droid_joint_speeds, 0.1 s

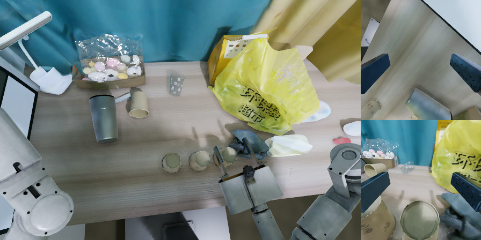R joints -40 94 -37 -107 -35 116 108, 398 -155 123, 97 21 -12, 21 -98 0, 94. L joints 16 108 41 61 -113 121 -92, 410 425 152, -22 5 -97, 78 61 -14, 94. Camera 312 75 704, 30 -12 -94, -10 -99 10

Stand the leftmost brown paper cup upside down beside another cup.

[0.00, 0.00, 0.00, 0.00, 0.00, 0.00, 0.00, 0.01, -0.18, 0.05, -0.43, -0.93, 0.45, -0.24, 0.15, 0.00]
